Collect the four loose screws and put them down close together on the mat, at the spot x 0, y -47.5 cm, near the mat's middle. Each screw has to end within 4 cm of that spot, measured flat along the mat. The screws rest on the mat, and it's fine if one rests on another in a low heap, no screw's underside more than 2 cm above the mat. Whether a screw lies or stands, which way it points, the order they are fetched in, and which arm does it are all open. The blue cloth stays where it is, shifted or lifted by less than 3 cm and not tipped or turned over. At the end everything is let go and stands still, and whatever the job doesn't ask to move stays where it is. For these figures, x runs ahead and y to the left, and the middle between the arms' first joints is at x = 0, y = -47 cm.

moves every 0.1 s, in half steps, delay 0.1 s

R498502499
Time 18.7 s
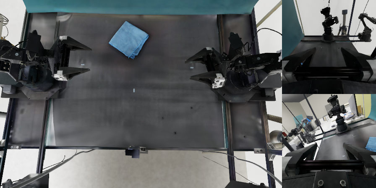C577 R540661305400503491493536593069 L455657313600501498498498400069

R491504495501498493500
R482510490502498486500
R473510485504496477500
R464510477504494471500
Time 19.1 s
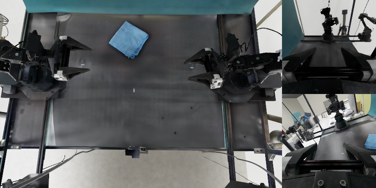C577 R538664304401512491495536593069 L455657313600501498498498400069

R460512473503492466500
R457518468506490460500
R456522465507490456500
R459526462509490453500
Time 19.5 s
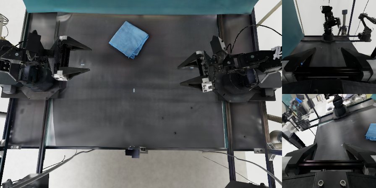C577 R532669300408537487500534594069 L455657313600501498498498400069

R462532459511488448500
R467532456512488447500
R474534456513488445500
R481532455513486445500
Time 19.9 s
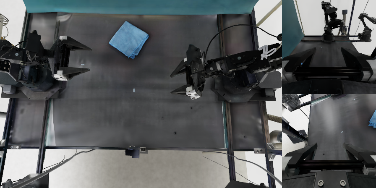C577 R526678293428568486505526596069 L455657313600501498498499400069

R487528457513488445500
R491526458513488445500
R497522458513488448500
R504520459514488451500
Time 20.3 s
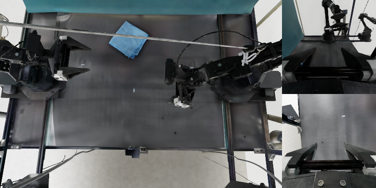C577 R525686287459591489507515599069 L455657313600501498498499400069

R507514461514488454500
R508508467513488458500
R509502471512490462500
R508498473511490469500
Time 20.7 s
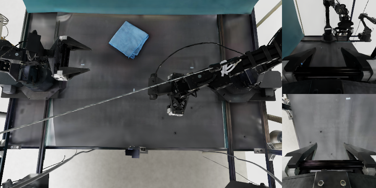C577 R527691282488599496504504600069 L455657313600501498498499400069

R507494477507492477500
R506490481506492484500
R501486487502494491500
R498484490
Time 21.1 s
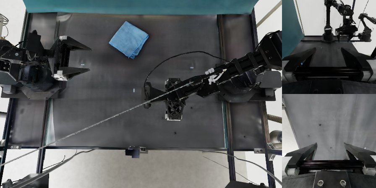C577 R529693280502600501501499600069 L455657313600501498498499400069

R498484493
R497482495
R497482495
R497482495
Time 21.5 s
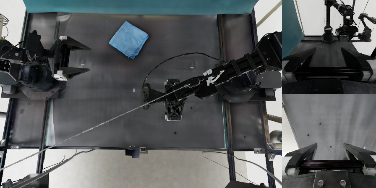C577 R529692279503600501500499600069 L455657313600501498498499400069

R498486496
R498488496
R498488496
R498490499
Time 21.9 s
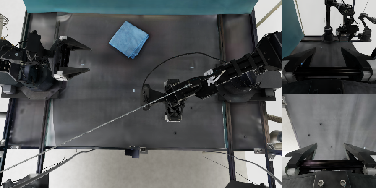C577 R528691279502600500500500600069 L455657313600501498498499400069

R501494498
hold
hold
hold
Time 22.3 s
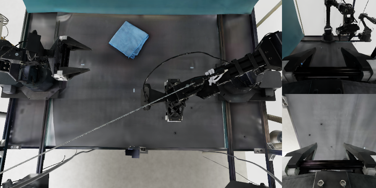C577 R528691279501600500499500600069 L455657313600501498498499400069

hold
R498526493500500500460
R493550483502500501460
R494574479501500498474
R496586480502502494493
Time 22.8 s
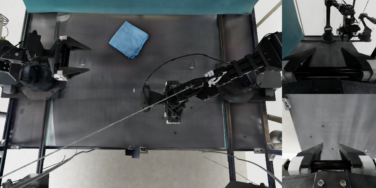C577 R527695276498600499499501600030 L455657313600501498498499400069

R496588480502502494500
R499588480502502494500
R500582482
R500574484
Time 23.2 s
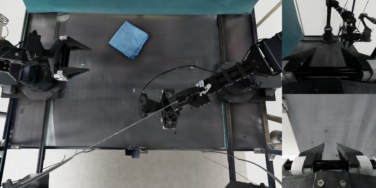C577 R525707272499600499499501600029 L455657313600501497498499400069

R504564490
R505546497
R507540498
R507540498
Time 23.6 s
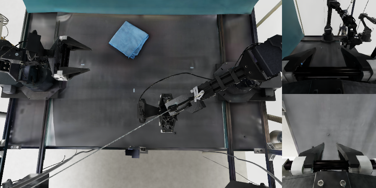C577 R524713269499600499499501600029 L455657313600501498498499400069

R507540498
R507538501
R509536502502502494500
R508534499
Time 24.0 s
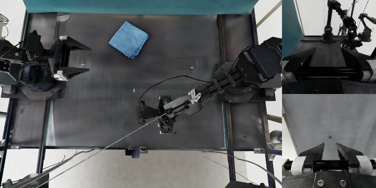C577 R523716268499600499499501600029 L455657313600501498498499400069

R508532499
R510530501
R510526504
R509522505
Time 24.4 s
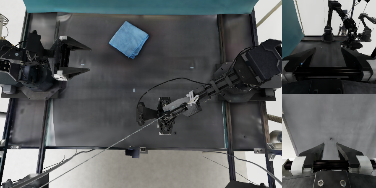C577 R523719267499600499499501600029 L455657313600501498498499400069

R510518506
R510518506
R510518506
R510516506
R507514504
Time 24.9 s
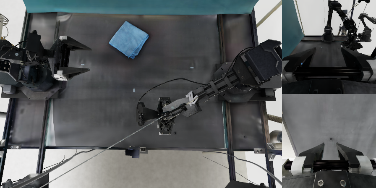C577 R524720268500600500499500600029 L455657313600501498498499400069

R506508502
R503504503
hold
hold
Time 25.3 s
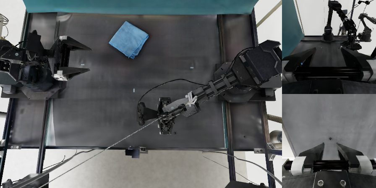C577 R524721268501600500500500600029 L455657313600501498498499400069

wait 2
R502520501
R503542503
R503544503
R500536500
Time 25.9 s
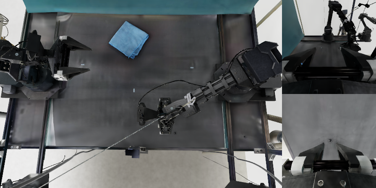C577 R525726268501600500500500600029 L455657313600501498498499400069

R500524500
R500518500
R502514501
R500510500
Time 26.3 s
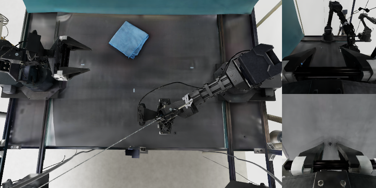C577 R525730268501600500500500600029 L455657313600501498498499400069

R502506501500500500495
R502506501502500501495
R502506501500500500495
R502506501500498500495
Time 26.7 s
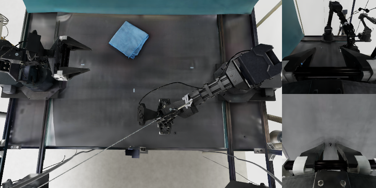C577 R524730268500600500500500600024 L455657313600501498498499400069

R502504501500498500495
R503506503501498498495
R503506503501500498495
R504506501501498498495
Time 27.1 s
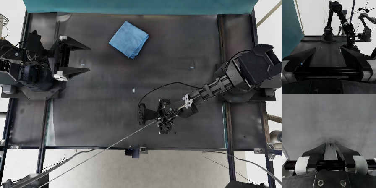C577 R524730268500600500500500600018 L455657313600501498498499400069

R504506501501498498495
R503506503501500498495
R502504501501500498495
R503506503501500498495
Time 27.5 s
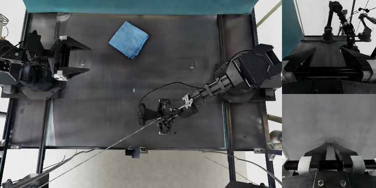C577 R524730268500600500500500600012 L455657313600501498498498400069

R503506503501500498495
R503506503501500498495
R502504501501500498495
R503506503501500498495
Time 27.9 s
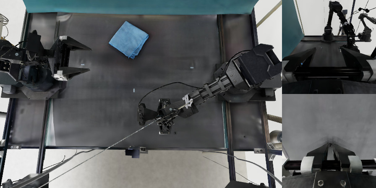C577 R524730268500600500500500600006 L455657313600501498498498400069

R504506501501498498495
R503504500501498498495
R503500503501500498508
R502492501
R503468500
R503442500
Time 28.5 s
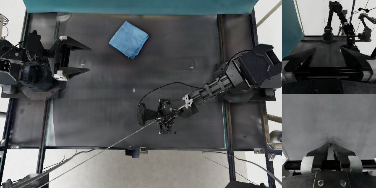C577 R525730269502600501500499600007 L455657313600501497498498400069

R495444496
R485456493496500507500
R485472493496498507500
R485474493496500507500
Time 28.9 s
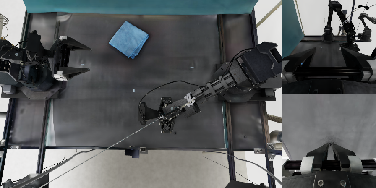C577 R527726269504600502500498600007 L455657313600501498498498400069

R485474493496500507500
R487476494498500506500
R488480495
R493488496
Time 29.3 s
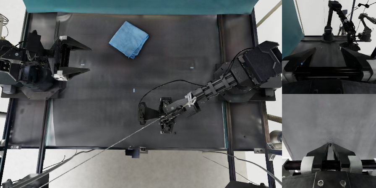C577 R525723269502600501500499600007 L455657313600501498498498400069

R497494497
hold
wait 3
R488482516
R478466534
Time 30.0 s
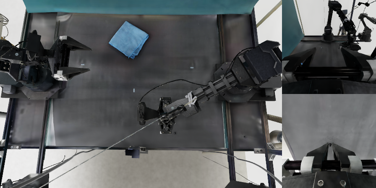C577 R525722269501600501500499600007 L455657313600501498498498400069

R464468554
R457482571
R454494577
R453502578
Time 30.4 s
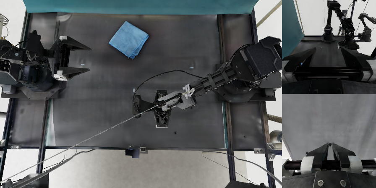C577 R518717278500600500499500600007 L455657313600501498498498400069

R456508575
R458514575
R458516575
R458516575
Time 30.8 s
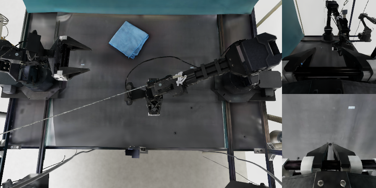C577 R510716290499600500499500600007 L455657313600501498498498400069

R458516575
R461514575
R461518575
R460522574
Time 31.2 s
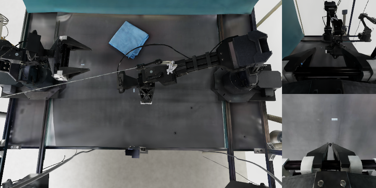C577 R502716302500600500499500600007 L455657313600501498498498400069

R461530572
R465534568
R476530548
R485536535
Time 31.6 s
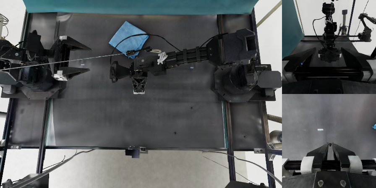C577 R496719312500600501500499600007 L455657313600501498498498400069

R489540528
R489540525
R490536523
R494530519
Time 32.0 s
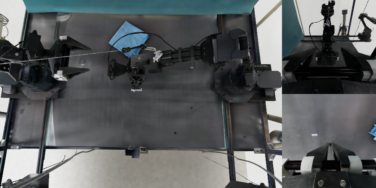C577 R493724315500600501500499600007 L455657313600501498498498400069

R498530514
R501528511
R502530510
R503530508
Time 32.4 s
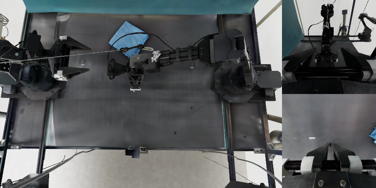C577 R493726316500600501500499600007 L455657313600501498498498400069

R506528508
R506526508
R508524509
R509524511498500496514
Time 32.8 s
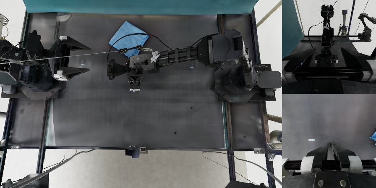C577 R492728316499600501500499600007 L455657313600501498498498400069

R509520511498500496511
R511520509498500496505
R512522508
R512518508
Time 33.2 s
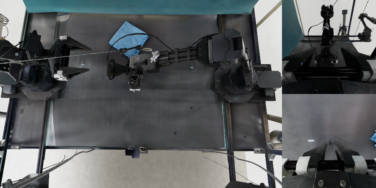C577 R492728316499600500499500600017 L455657313600501497498498400069

R509516508
R505510504
R503504500
R501504498
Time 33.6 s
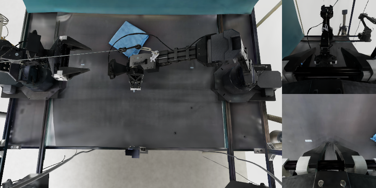C577 R493730317500600500499500600017 L455657313600501498498498400069

R503502500
R503488500
R503474500
R511452494500500500512
R516428488500500503512
R534426476502500504507
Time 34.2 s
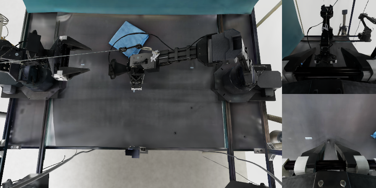C577 R495726317503600500499500600028 L455657313600501498498498400069

R549440465
R561460455
R566474449
R565482453
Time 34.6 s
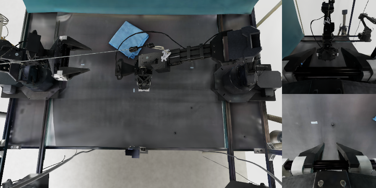C577 R506720312503600500501500600029 L455657313600501498498498400069

R568486453
R569488454
R568488453
R568488453
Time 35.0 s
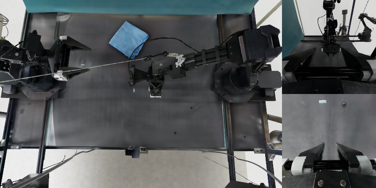C577 R518719305502600500501500600029 L455657313600501498498498400069

R569490454
R568492456
R569494454
R571496455
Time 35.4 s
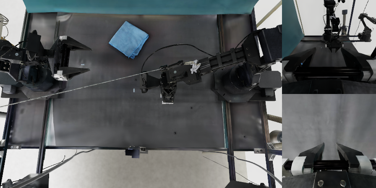C577 R530719298502600501501499600029 L455657313600501498498498400069

R571496455
R571498455
R573498455
R572498457
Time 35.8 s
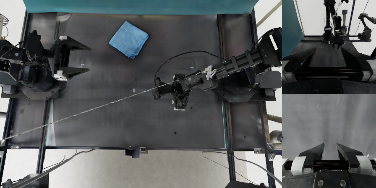C577 R543718291501600501501499600029 L455657313600501498498498400069

R565502461
R556504466
R545504473
R531504482
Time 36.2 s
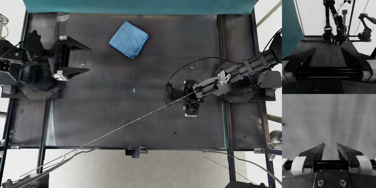C577 R553718285501600501500499600029 L455657313600501498498498400069

R525506487
R522508487
R523510486
R522510487
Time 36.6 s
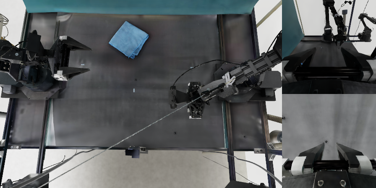C577 R556719284501600501500499600029 L455657313600501497498498400069

R518508489
R518510489
R518510489
R516508490
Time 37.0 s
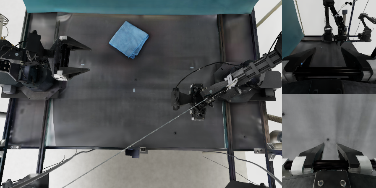C577 R559721282501600501500499600029 L455657313600501497498498400069

R511506494
R507504495
R505504497
R505502497
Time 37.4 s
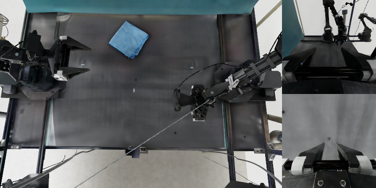C577 R559721282500600501500499600029 L455657313600501497498498400069

R505502497
R505504497
R504502498
R503502500
hold
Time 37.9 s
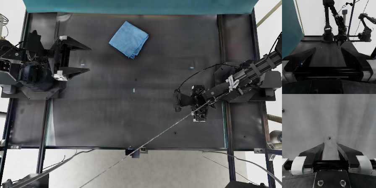C577 R560721281501600501500499600029 L455657313600501498498498400069

hold
R500522500
R496544499
R496548502
R499540502
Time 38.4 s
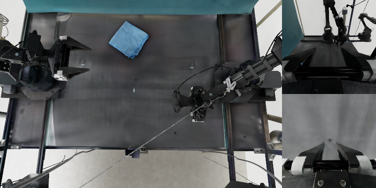C577 R559726281501600501500499600029 L455657313600501498498498400069

R500528503
R500522503
R502514501
R502512501
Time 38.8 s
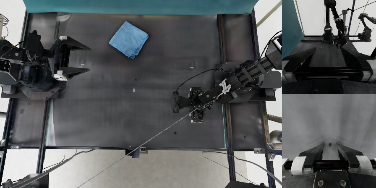C577 R559730281500600501500499600029 L455657313600501498498498400069

R502508501500500500495
R502508504500500500495
R500508503500500500495
R499506504500500500495
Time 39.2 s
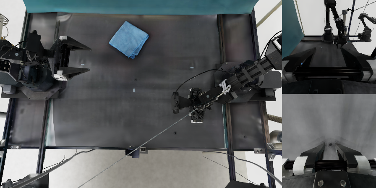C577 R559730280500600500500500600024 L455657313600501498498498400069

R499508504501500498495
R500508506501500498495
R500504506501500498495
R502504504501500498495
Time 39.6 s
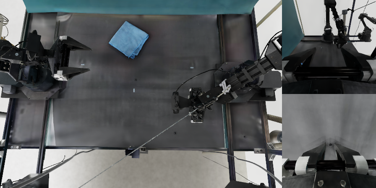C577 R559730281500600500500500600018 L455657313600501498498498400069

R502506504501500498495
R503506505500500497495
R503506505500500497495
R505506504501500498495
